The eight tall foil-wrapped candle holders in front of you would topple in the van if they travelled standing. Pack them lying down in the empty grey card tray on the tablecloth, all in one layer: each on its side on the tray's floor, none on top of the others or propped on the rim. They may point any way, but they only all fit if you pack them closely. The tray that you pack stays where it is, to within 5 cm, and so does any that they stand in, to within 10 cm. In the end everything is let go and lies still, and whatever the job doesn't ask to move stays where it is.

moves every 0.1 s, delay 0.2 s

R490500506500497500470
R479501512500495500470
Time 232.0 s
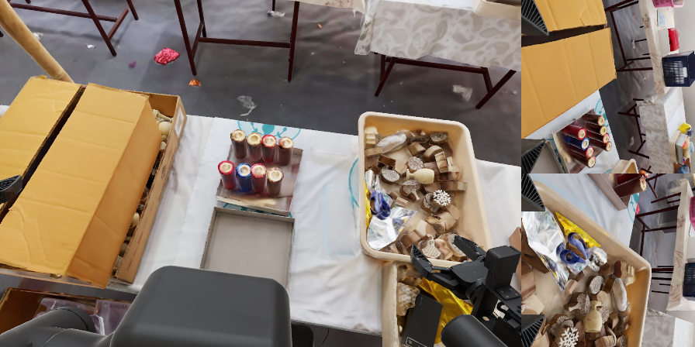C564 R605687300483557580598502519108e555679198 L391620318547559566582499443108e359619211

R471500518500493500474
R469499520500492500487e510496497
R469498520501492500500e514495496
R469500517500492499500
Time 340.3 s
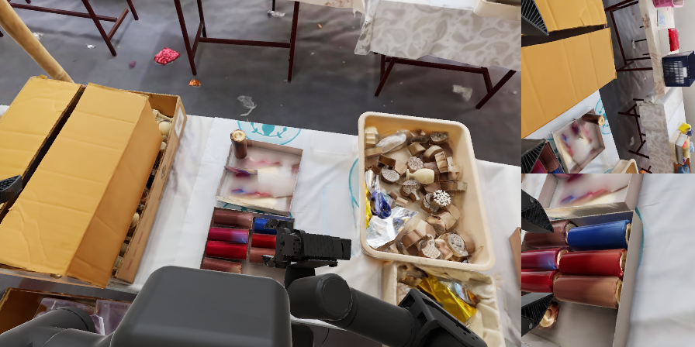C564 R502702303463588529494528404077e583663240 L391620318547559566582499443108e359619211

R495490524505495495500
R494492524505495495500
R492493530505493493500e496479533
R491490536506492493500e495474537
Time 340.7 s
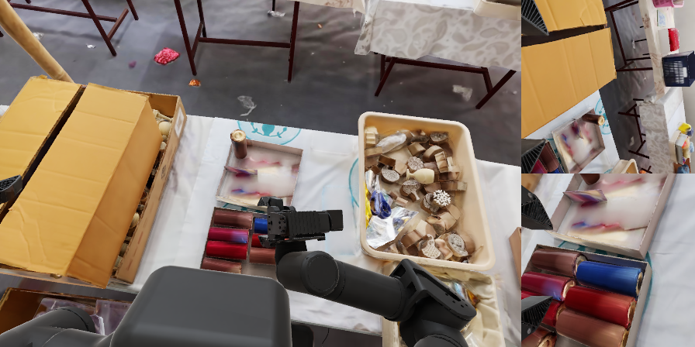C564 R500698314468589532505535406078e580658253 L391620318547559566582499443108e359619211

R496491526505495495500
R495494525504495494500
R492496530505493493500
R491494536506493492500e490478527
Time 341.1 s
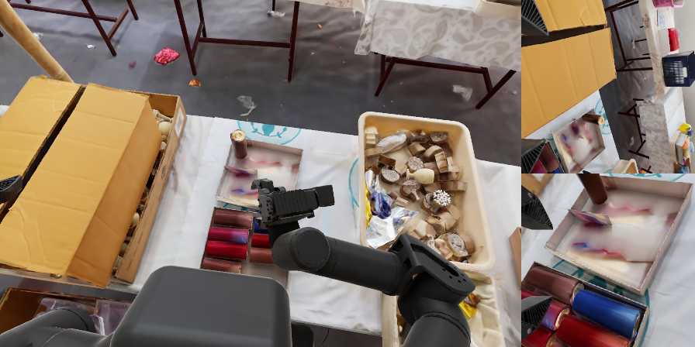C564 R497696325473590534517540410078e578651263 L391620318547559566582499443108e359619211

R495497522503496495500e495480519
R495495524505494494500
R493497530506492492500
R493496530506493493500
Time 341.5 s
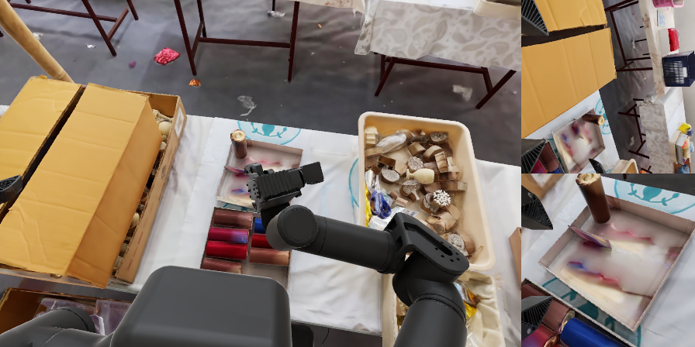C564 R494694336477590538529544415078e574645271 L391620318547559566582499443108e359619211

R493497531506492491500
R492498534507490489500
R494497524506493493500
R496499522506493493500
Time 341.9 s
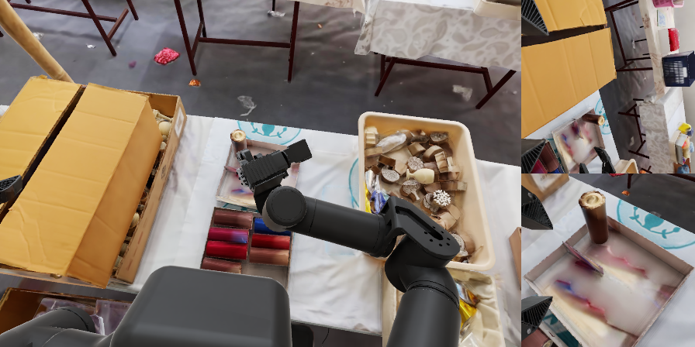C564 R490693349483588544545546424078e569640277 L391620318547559566582499443108e359619211

R494501526508489490500e489483513
R494499527509488488500e488482513
R496499525509489487500
R496501521508489488500
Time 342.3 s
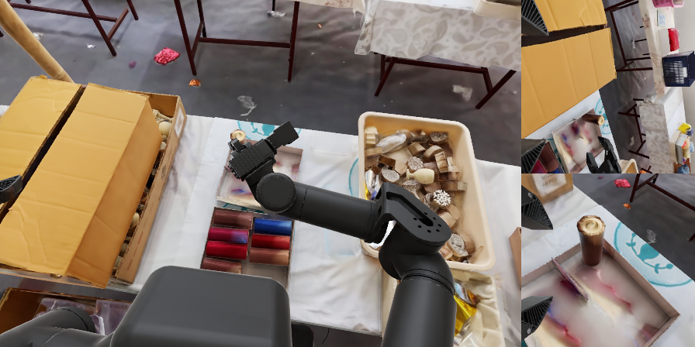C564 R488693359487585551561547436078e565635282 L391620318547559566582499443108e359619211

R497501517508488488500
R498500514509488488500
R498501512509488488500
R498502510509488488500
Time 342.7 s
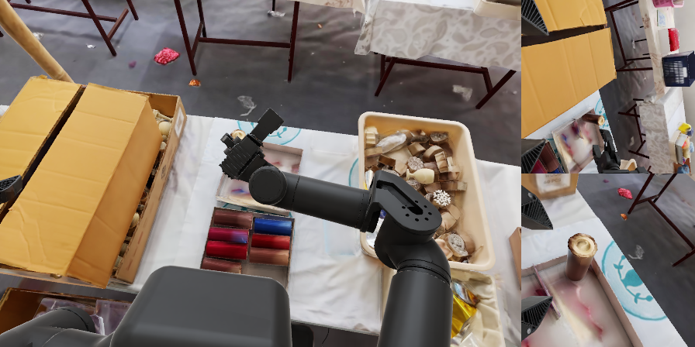C564 R486693366492580560578542454078e562631285 L391620318547559566582499443108e359619211

R500502509509489488500
R500502507508488488500
R499502506508488488500e500499500
R500501506509489488500e500501500
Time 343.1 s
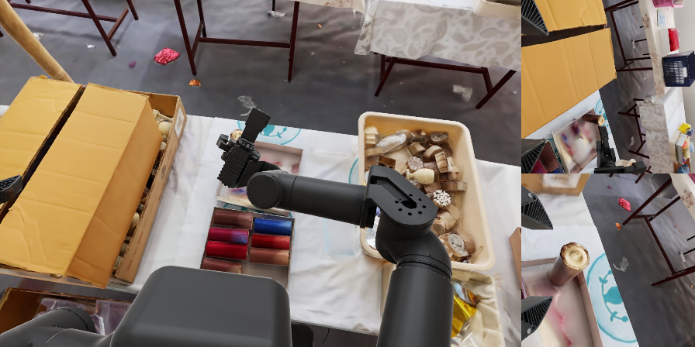C564 R485694370493573568591533474078e561628286 L391620318547559566582499443108e359619211

R500504504508489488500
R499504504508488488500
R500501505508488489500
R501502503504493493500
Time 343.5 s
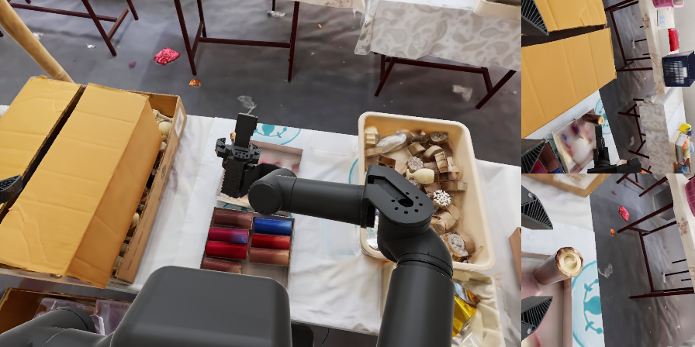C564 R484694372492565576598518494078e561627286 L391620318547559566582499443108e359619211

R501502503505494492500e501503499
R500501505508490490500e501504499
R500505501504494494500
R503505501502497496500
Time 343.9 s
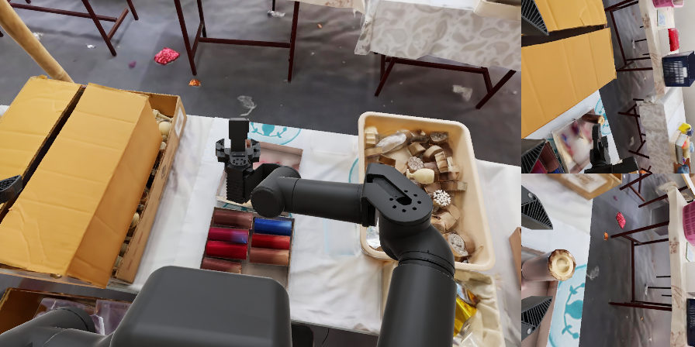C564 R483694374489558581599506509078e561626287 L391620318547559566582499443108e359619211

R501504502503495495500
R500503501502497496500
hold
hold
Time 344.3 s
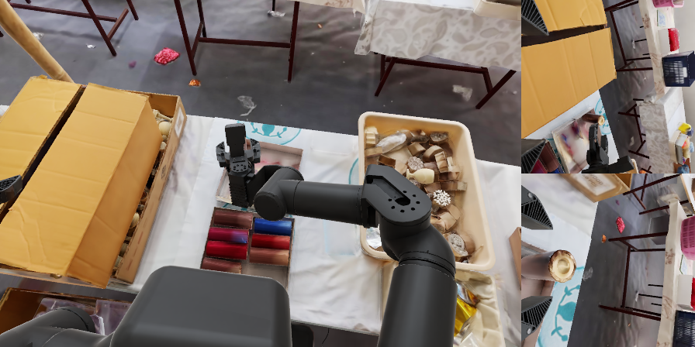C564 R484696374489556582599500514078e561626286 L391620318547559566582499443108e359619211

hold
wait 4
R500507505
R500515510
R499524513
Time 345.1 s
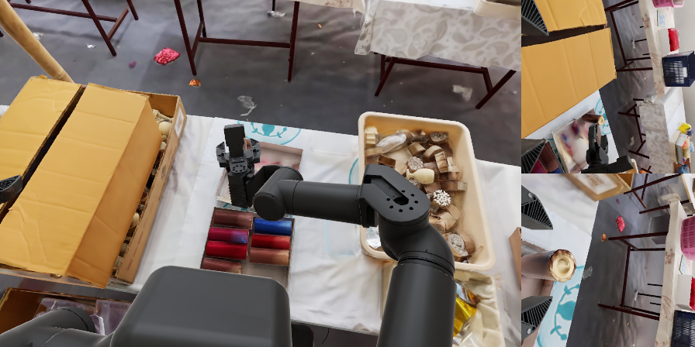C564 R484696376489556582599499514078e559627287 L391620318547559566582499443108e359619211

R497529515
R497530516e484526496
R498529515e484527494
R499524510
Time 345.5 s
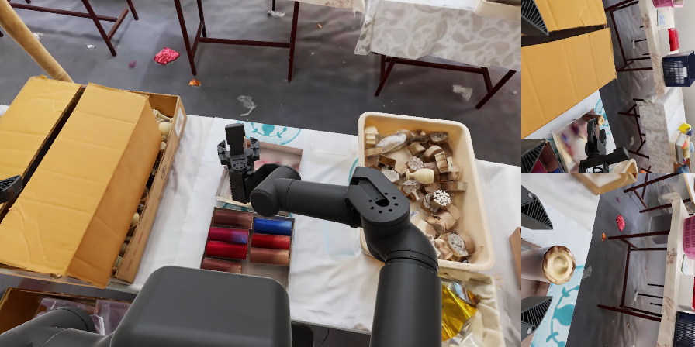C564 R483705383489555583599498514078e554632287 L391620318547559566582499443108e359619211

R497517508
R497510505500500501460
R499506501500500501460
R500504499500500500460
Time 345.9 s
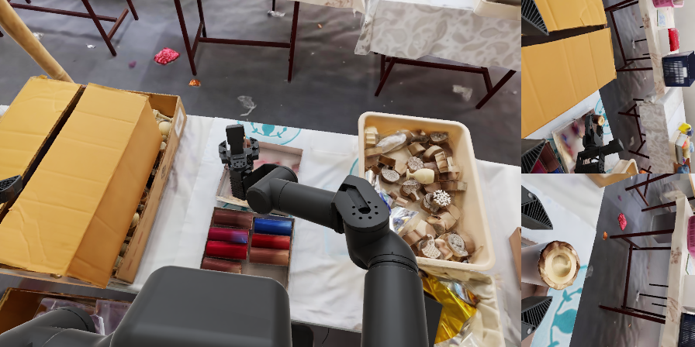C564 R483712386489556582599499514070e549638285 L391620318547559566582499443108e359619211

R499502499500500500475
R499499499499500500484e503506497
R499496499499500500484e505506497
R501479494499501502484
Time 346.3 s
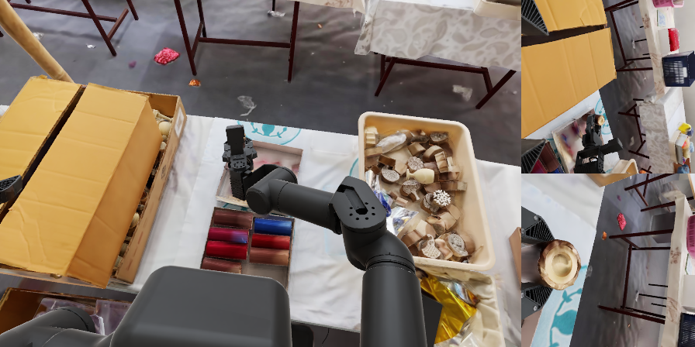C564 R482713386489556582599498514044e550638285 L391620318547559566582499443108e359619211

R502464488
R501471494
R499488500e507500498
hold
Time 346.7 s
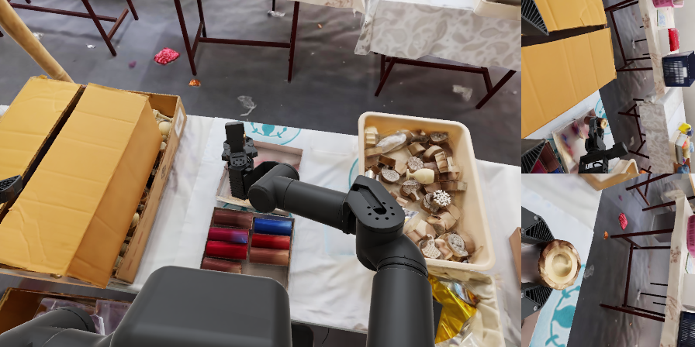C564 R483703384489556582599499513044e554637285 L391620318547559566582499443108e359619211

hold
hold
hold
R504485482497502505490
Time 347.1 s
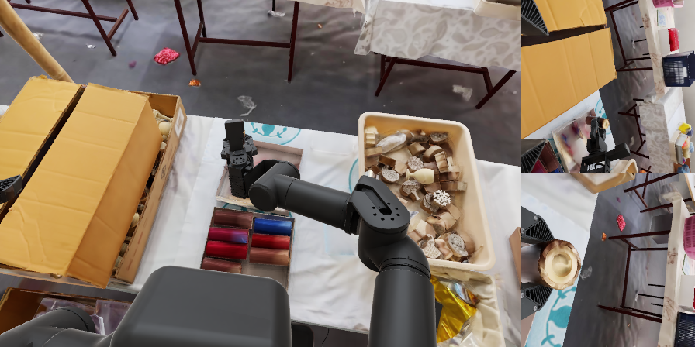C564 R483703384489556582599499513043e558636284 L391620318547559566582499443108e359619211

R508469464495504510490
R508470463495504511490
R506481466495504510490
R505488466495504510490e525513481
R503494476497502507490e517513485
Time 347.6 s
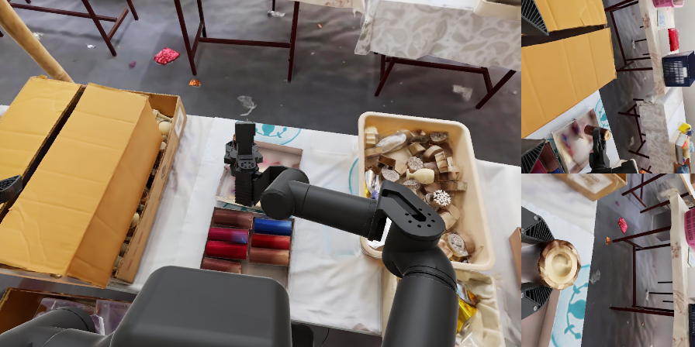C564 R487694369487561578599514506043e568636280 L391620318547559566582499443108e359619211

R504497476496502507490
R506496469494504508490
R507496465493505509490
R503497475496503507490
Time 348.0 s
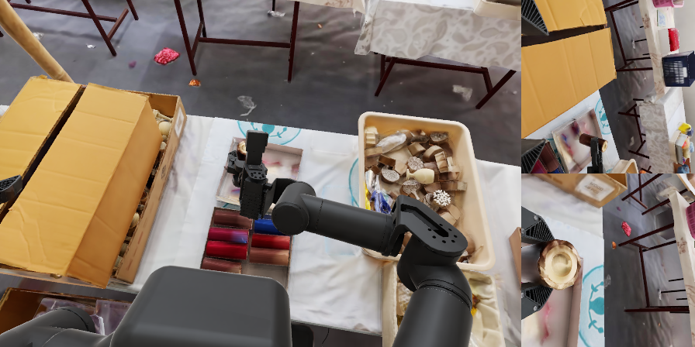C564 R489692358484565575597525500043e575639274 L391620318547559566582499443108e359619211

R504499475496502507490e512511483
R506500469494503508490
R508501464492505508490
R504500475495503506490
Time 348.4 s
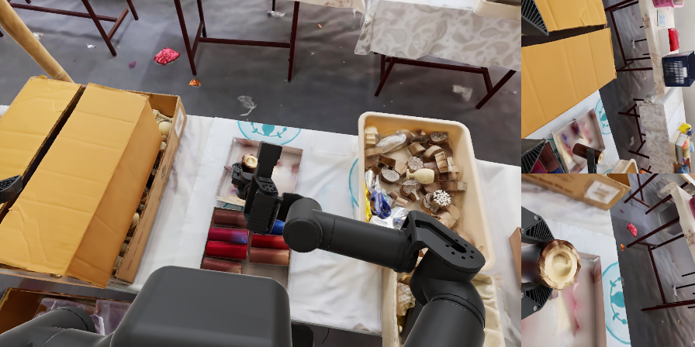C564 R492691346480568570593535492043e582642267 L391620318547559566582499443108e359619211

R503501475494502506490
R506502469492504507490
R507502465492505507490e512510477
R504502475494503505490e508508483
